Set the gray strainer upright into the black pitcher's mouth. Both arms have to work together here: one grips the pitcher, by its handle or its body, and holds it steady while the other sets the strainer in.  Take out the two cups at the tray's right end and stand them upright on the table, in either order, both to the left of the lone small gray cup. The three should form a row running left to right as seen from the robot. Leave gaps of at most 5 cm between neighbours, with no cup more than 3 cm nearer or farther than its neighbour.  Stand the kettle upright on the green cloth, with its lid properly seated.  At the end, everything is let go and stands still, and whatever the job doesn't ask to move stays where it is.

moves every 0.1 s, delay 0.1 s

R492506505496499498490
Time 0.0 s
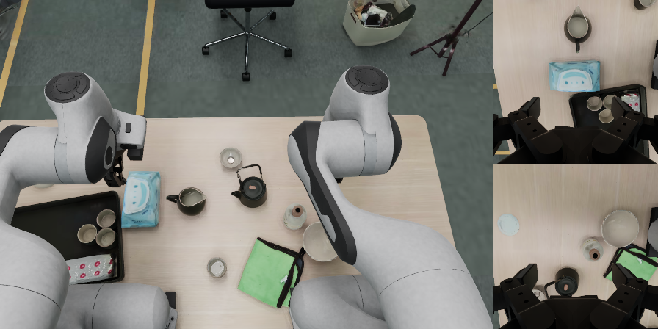C567 R550711340501600499506499400085e558627223 L429710337498600502500502400085e432627217

R483512510492497496490
R473519516488495494476
R466525521484495492483
R469524520484496493485
R469525522482496492477
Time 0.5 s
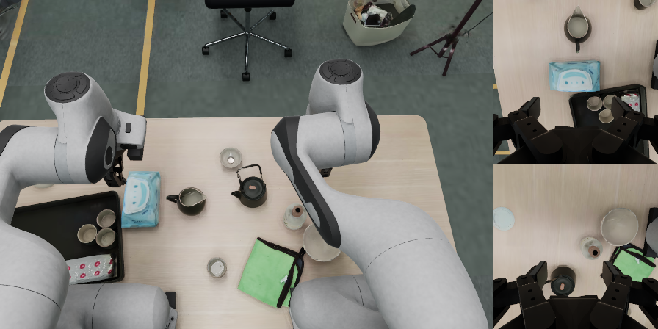C567 R543715343506599492511491401061e556623232 L429710337498600502500502400085e432627217

R470525523481495491483
R472522523482495491485
R470524524482495491494
R468525525481495490500
R471523524482495490500
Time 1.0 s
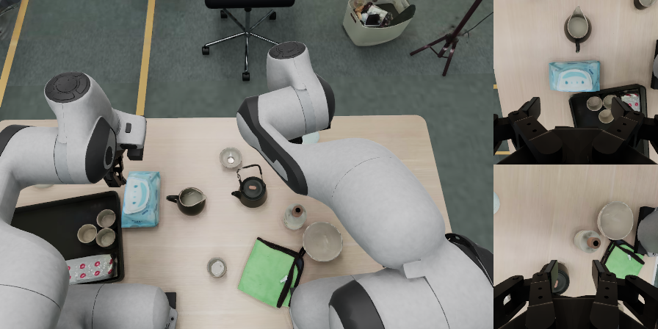C567 R531723348516595475516472405040e552619257 L429710337498600502500502400085e432627217

R469524526482495490500
R468525527482495490500
R470524526483495490500
R469525527482495490500
R467526527482495489500
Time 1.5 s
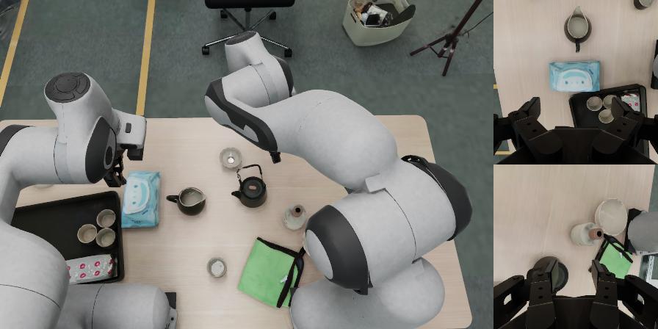C567 R520731354528587459519453414040e547623283 L429710337498600502500502400085e432627217

R470524526484495490500
R469524526484495490500
R471523525485495491500
R475519523487496492500
R478517521488497492500
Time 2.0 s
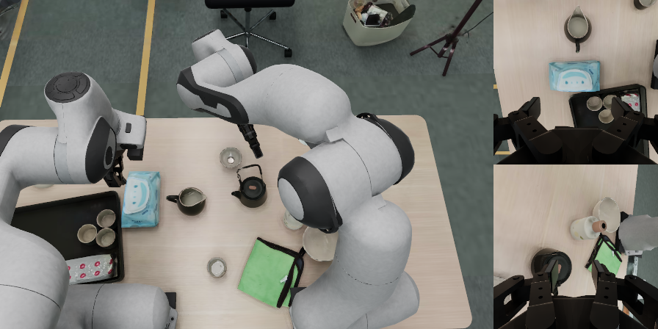C567 R508739360539575447519437425040e539635305 L429710337498600502500502400085e432627217

R482514519490497493500
R485512517491498493500
R487510515493498494500
R491507512495499495500
R493506510496499495500
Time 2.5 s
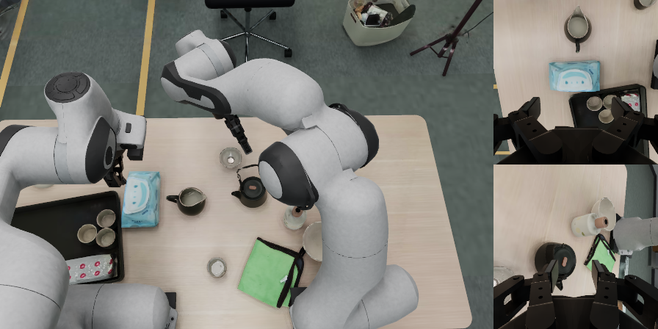C567 R502743365545567441518428433040e532647316 L429710337498600502500502400085e432627217

R494505509496499495500
R494505508496498495500
R494506508496498495500
R494507508496498496500
R496506507497499496500
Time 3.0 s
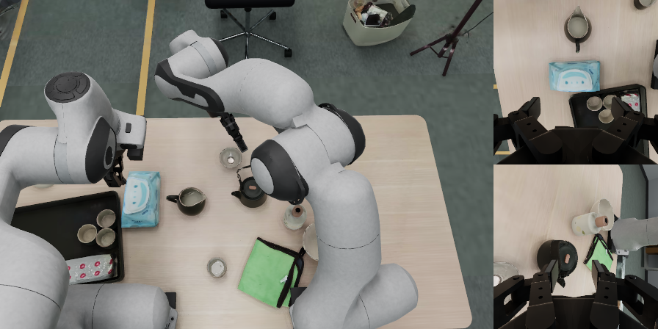C567 R499745367548563439517425436040e529653320 L429710337498600502500502400085e432627217

R498504505498499497500
R501502504498499497500
R502501503499499497500
R502500503499499497500
R502500502499499497500
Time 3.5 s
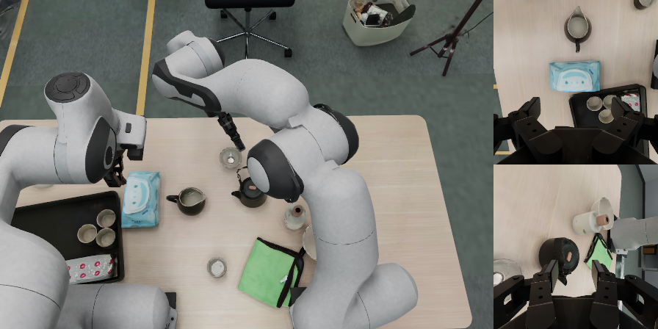C567 R498746367548562438517424437040e527656322 L429710337498600502500502400085e432627217

R502501502
R501502501
R501502501
hold
hold
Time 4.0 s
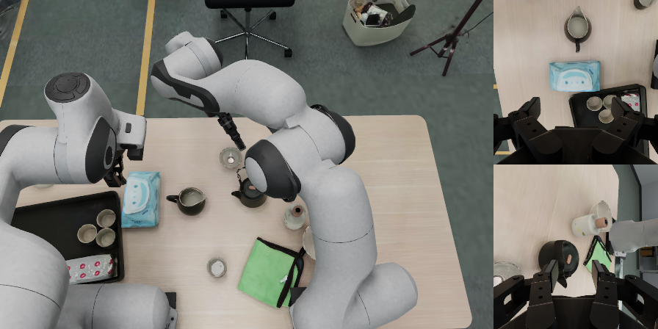C567 R498746368550560438515423438040e527658322 L429710337498600502500502400085e432627217

hold
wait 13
R502510495
R504522492
R506532488
R508538486501499501500
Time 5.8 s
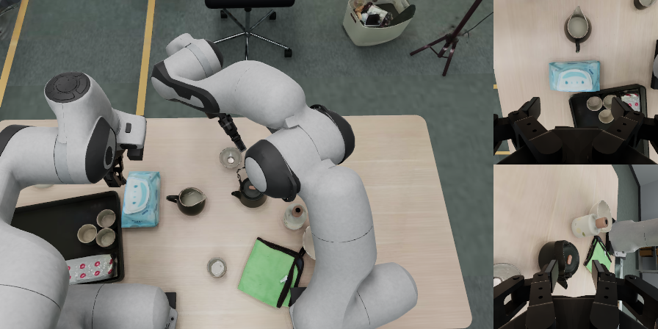C567 R499748367551559438515423438040e526658323 L429710337498600502500502400085e432627217

R509536486
R510531487
R510525489
R511520490
R511517490
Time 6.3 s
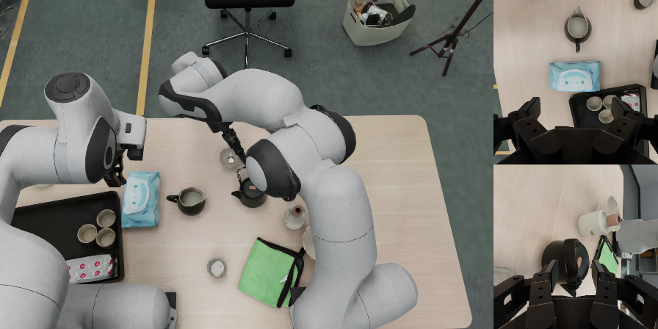C567 R501759362551559438515422439040e527658323 L429710337498600502500502400085e432627217

R512515489
R512513489
R511512490
R509508493
R506505496
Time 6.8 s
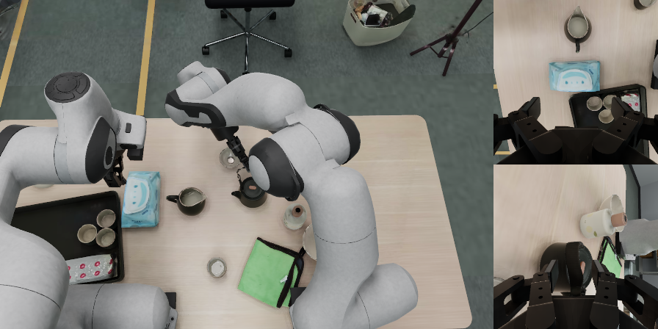C567 R504764358551559437515422439040e528657322 L429710337498600502500502400085e432627217

R504503499
R503502501
R502503501502500501460
R502502501501500501460
R501502500501500501463
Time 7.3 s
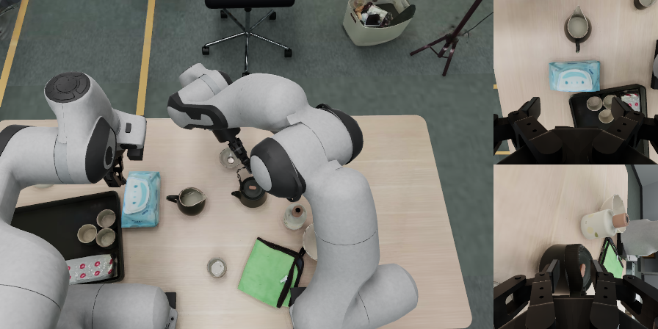C567 R505765358551560438515423438032e529655322 L429710337498600502500502400085e432627217

R500502500500500501472
R500501500500500500482
R499500500500499500486
R499500500500500500486
R499500500500500500486
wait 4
R500496498506500501490
R500493497513500503490
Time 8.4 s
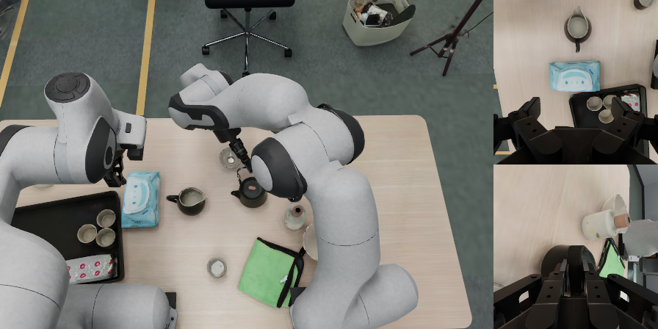C567 R506765358551561439516423438014e530654321 L429710337498600502500502400085e432627217

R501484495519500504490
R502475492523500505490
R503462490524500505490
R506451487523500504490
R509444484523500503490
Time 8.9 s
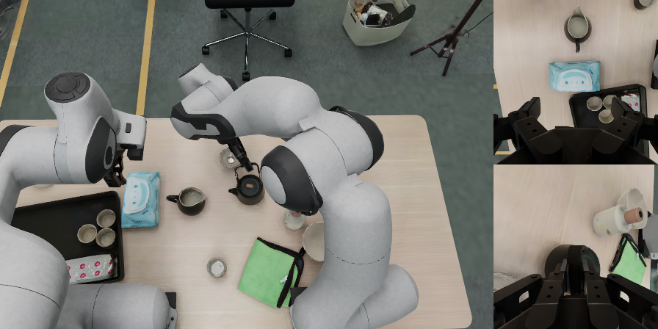C567 R504761358546576454521441422014e534641311 L429710337498600502500502400085e432627217

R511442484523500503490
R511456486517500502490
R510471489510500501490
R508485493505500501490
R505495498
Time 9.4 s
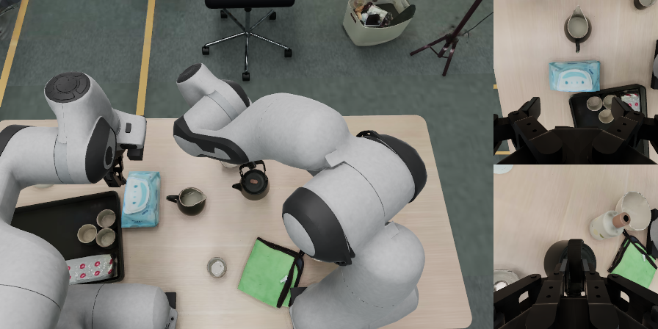C567 R506746354543586472523459412011e540627291 L429710337498600502500502400085e432627217

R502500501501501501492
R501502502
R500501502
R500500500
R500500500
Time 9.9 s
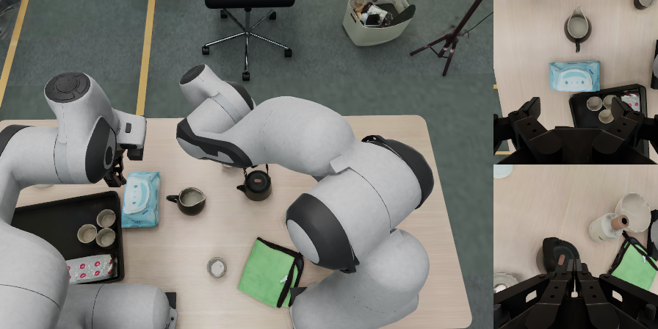C567 R507745353542586473523461411001e541625289 L429710337498600502500502400085e432627217

hold
hold
R498503507496499499521
R497506515492499498521
R496512524486498497536
R496517531482498496528
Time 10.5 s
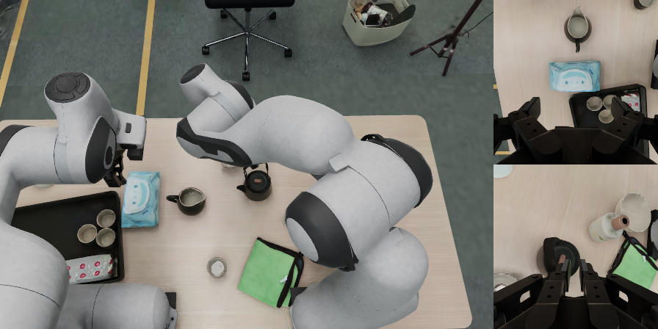C567 R507746354543586472523459412017e540627291 L429710337498600502500502400085e432627217

R498523529484498496519
R501527523487498497510
R503525512491498498500
R506520504494498498500
R507514499496498498500
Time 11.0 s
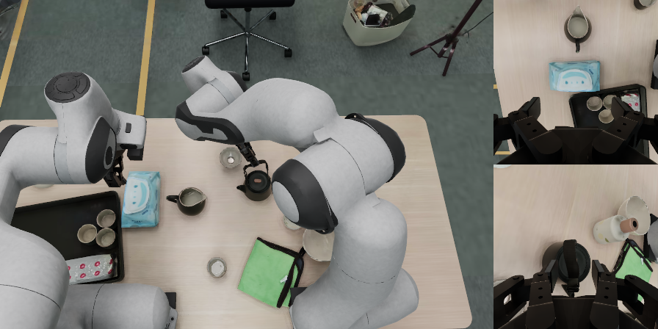C567 R508754360545580461522448417040e537635304 L429710337498600502500502400085e432627217

R508512498497498499500
R508512497498498499500
R509514496498498500500
R507512498
R505508499
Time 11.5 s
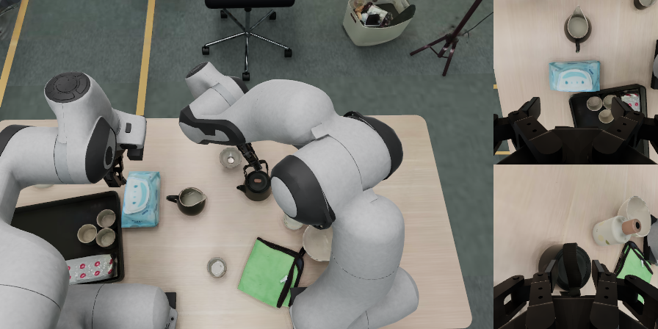C567 R510758358546579459521446419040e537636306 L429710337498600502500502400085e432627217

R503505501
R502503503
R501503503499497500460
R501503503499497500460
R501503502499498500463
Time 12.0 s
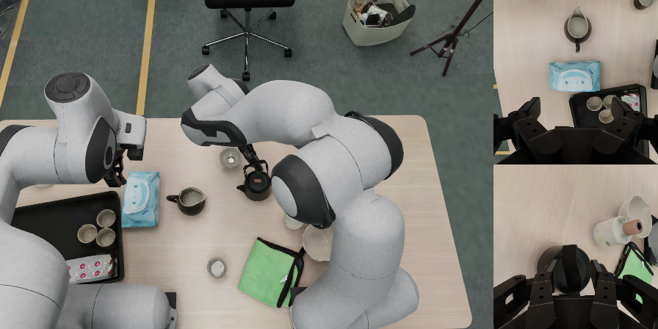C567 R511759358546579459521446419032e537636306 L429710337498600502500502400085e432627217

R500503502499499500472
R500502502500499500482
R499501502500500500486
R499501501500500500486
R499501501500500499486
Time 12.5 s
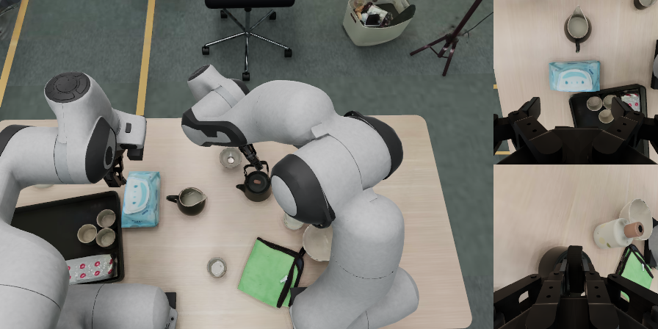C567 R511759358547579460523445420014e537636306 L429710337498600502500502400085e432627217

R499501501
R499501501
R499501501
R499501501
R499499500503500501490
R499497499506501501490
R499490497509501502490
R500484495511501503490
R501471492513501503490
R503458489513501502490
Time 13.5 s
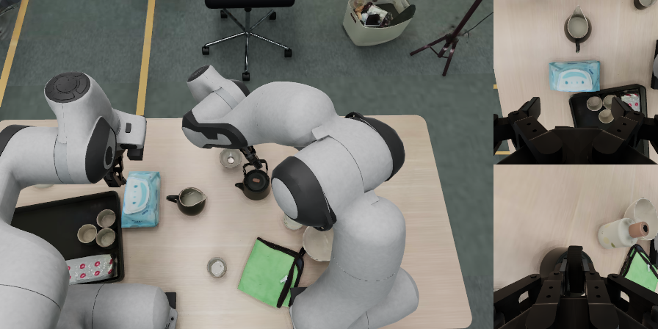C567 R510759359545581464524450417014e537634304 L429710337498600502500502400085e432627217

R505448486513501502490
R506443484513501502490
R506454484510501501490
R506468483507502501490
R505481484504502501490
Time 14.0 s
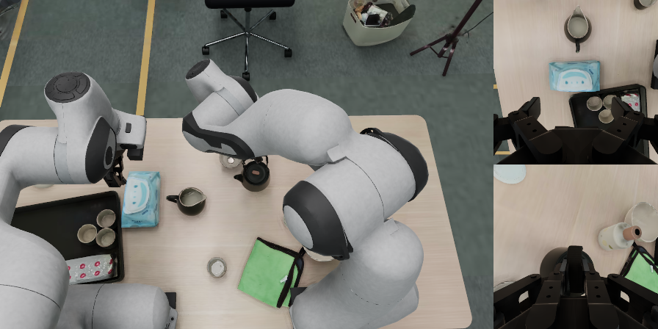C567 R510747360543587475527461412014e540627293 L429710337498600502500502400085e432627217

R503490485503503501490
R502492487502503501490
R502491488502503500490
R501490490
R500490493
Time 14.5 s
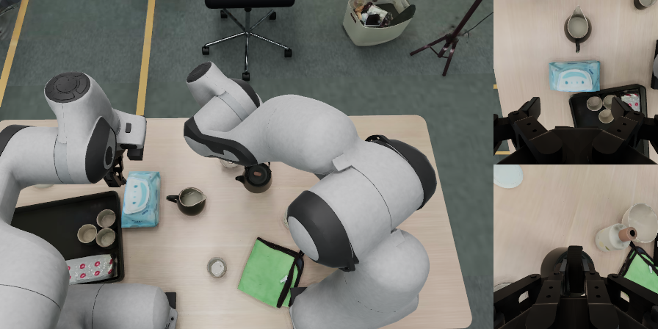C567 R511745357543587476526463411014e541625289 L429710337498600502500502400085e432627217

R500492495
R501496498
hold
R501502501
R500503502
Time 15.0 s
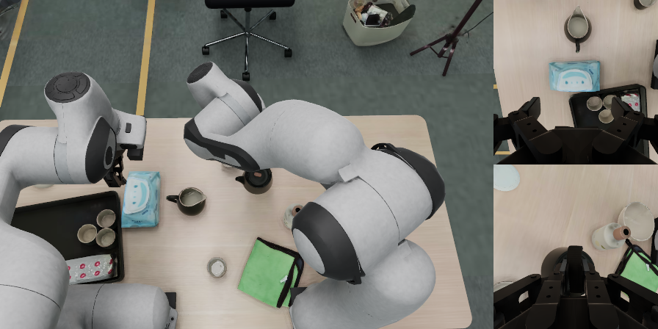C567 R512742356542588477525465410014e542624285 L429710337498600502500502400085e432627217

R498503502
R498503502
R497503502
R498502502
R498502502
R498500503
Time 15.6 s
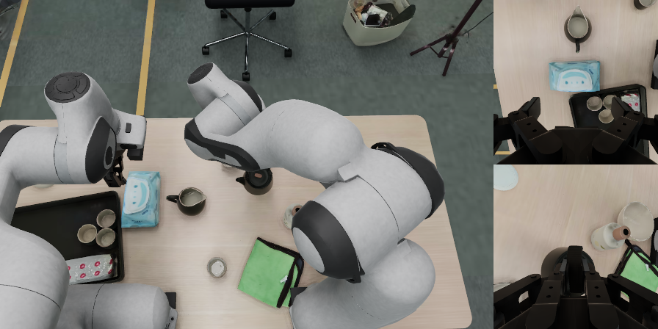C567 R512743355543587477525464410014e542624285 L429710337498600502500502400085e432627217

R498499503
R499499503
R499499502
hold
hold
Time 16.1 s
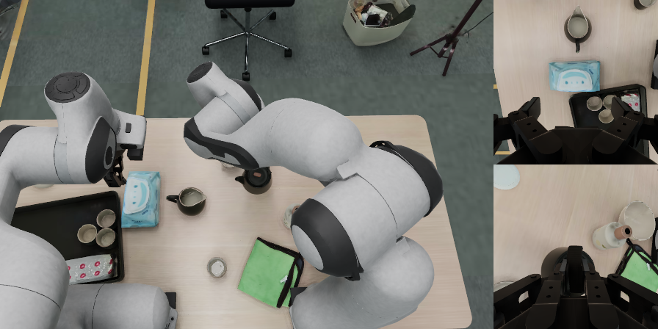C567 R511743356542588477525464410014e542624286 L429710337498600502500502400085e432627217

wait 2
R502499487499501500490
R504499475499503500490
R505498460499505500490
R508497449500506500490
R509494448501505499490
R510493446503506499490
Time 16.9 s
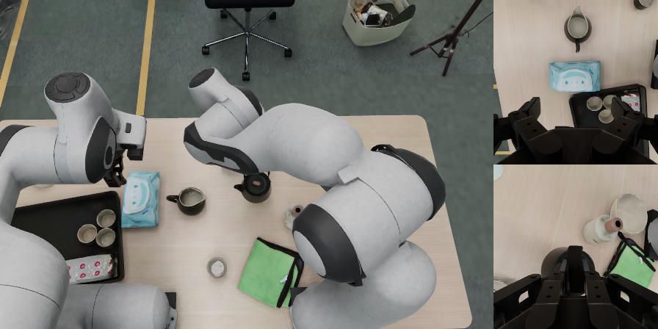C567 R511745348541587472521461410014e543623283 L429710337498600502500502400085e432627217

R511493445503506499490
R511494443503507500490
R510495455504505500490
R511496455504505500490
R510497454504506500490
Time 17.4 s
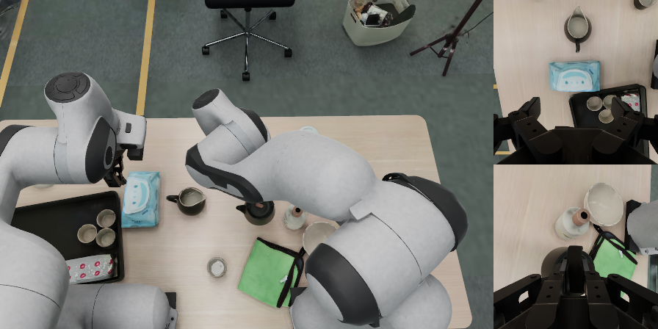C567 R513743332540586469515460410014e546620271 L429710337498600502500502400085e432627217

R510498448504507500490
R509498458504505500490
R510499457504505500490
R511500455504506501490
R511501452504506501490
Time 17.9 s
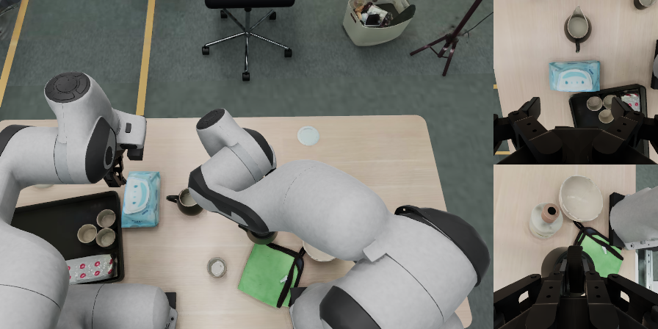C567 R515743317538586466509460409014e549619259 L429710337498600502500502400085e432627217

R512504448504506500490
R512506447504506500490
R511506456504505500490
R511511462504504500490
R510515469505504500490
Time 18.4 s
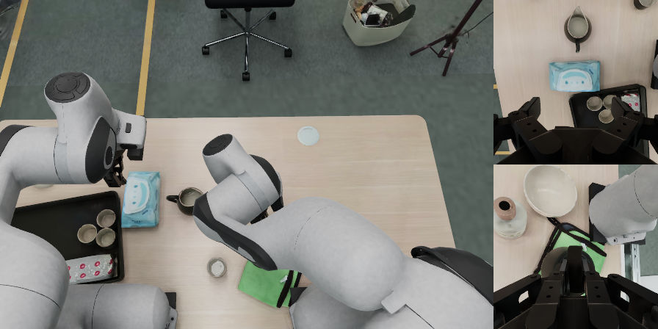C567 R517744301536586464504460409014e553619247 L429710337498600502500502400085e432627217

R509517475504503500490
R507520483504502501490
R506520489504502501490
R505518494504502501490
R504517495503502501490
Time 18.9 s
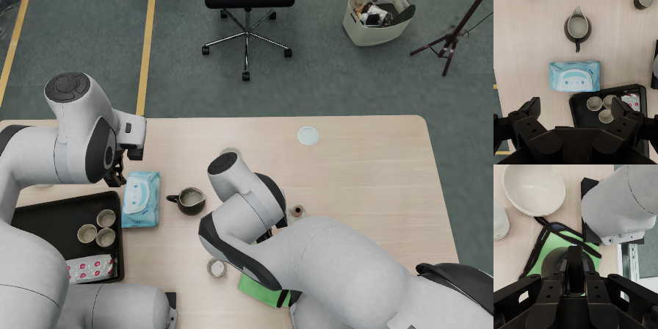C567 R519749294536586464502461408014e555620242 L429710337498600502500502400085e432627217

R502514496503501500490
R502515497
R501515497
R501516497
R502514497
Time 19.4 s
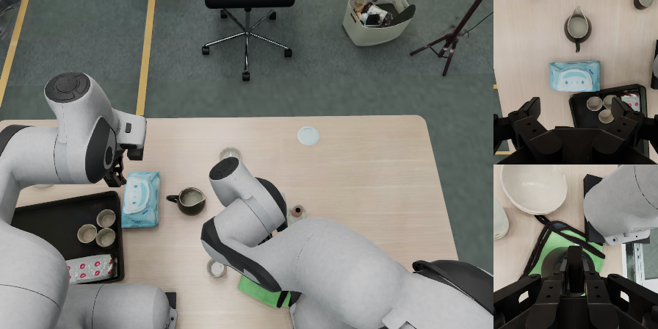C567 R520752294535587465502462407014e555620243 L429710337498600502500502400085e432627217

R502512497
R503509498
R503507498
R503506498
R503506499
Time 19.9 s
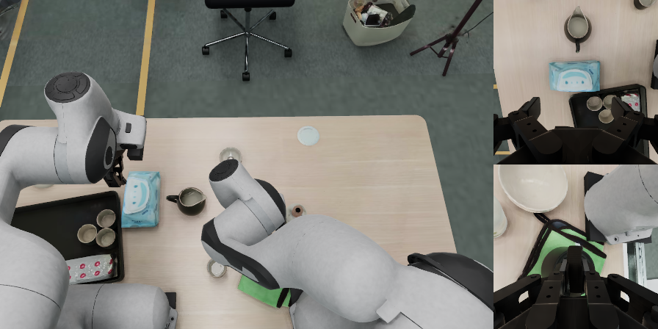C567 R520754293535587465502462408014e554619245 L429710337498600502500502400085e432627217

R503505498
R502504498
R502502498
R501502499
R501502499
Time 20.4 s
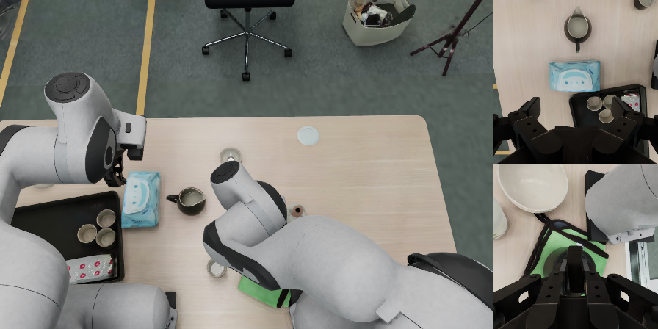C567 R520755293535587466501463407014e554619245 L429710337498600502500502400085e432627217

R501502499
R501501499
R501501499
R501501499
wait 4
R501501499499500500524 L501511500500501497485
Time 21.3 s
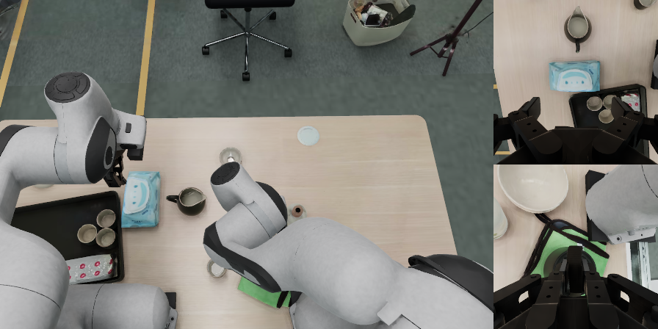C567 R520755293535587467502464407014e554619245 L429710337498600502500502400085e432627217

R501501499499500500524 L503522500500502494485
R499496501499500500524 L505537500500503489466
R496491504500500501515 L507548500499505486475
R493488506500500501507 L508543499499504487477
R492484508 L509545500499505486477
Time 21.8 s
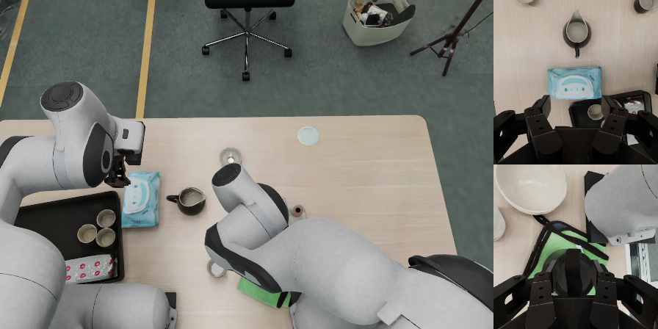C567 R521756293535587466501464407038e554619244 L429718337506600502498502400057e431626220

R490481510 L511545501500505486486
R490478510 L511546501501505485493
R488474516499501501500 L511550500500505485500
R487472523500502502500 L510551500500505484500
R489473525500502503500 L509545501500505487500
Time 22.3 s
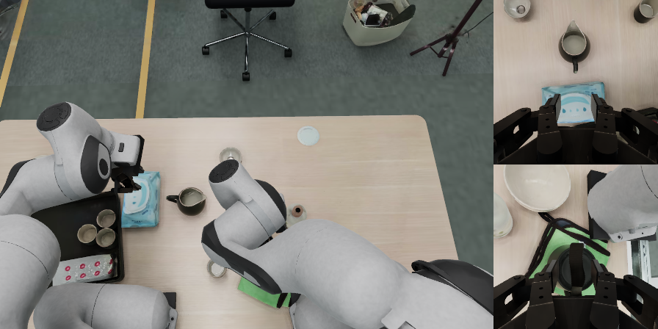C567 R518753295534589468502466406038e555620243 L431734336522597501493502400038e426623228

R490478535502503504512 L508541502500504488500
R491482543503503506512 L507538503500504489500
R492486548504503507510 L507535503500504490500
R494494554504503508519 L505533502500504491500
R495501557505502508518 L504531502501503493500
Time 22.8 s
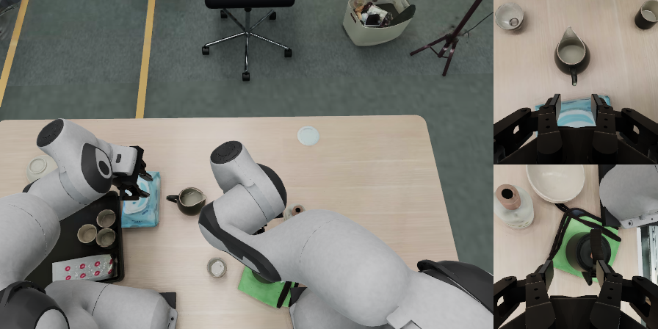C567 R513748305525593472499471404051e555620244 L433748336537593499489503401038e422620242

R496506559505502508515 L504528503501503493500
R497506547502501505507 L503521504501502495500
R498508547502500506517 L502519504501502496500
R497510550503500506517 L501516506501502496500
R497512556505501507514 L501516506501502496500
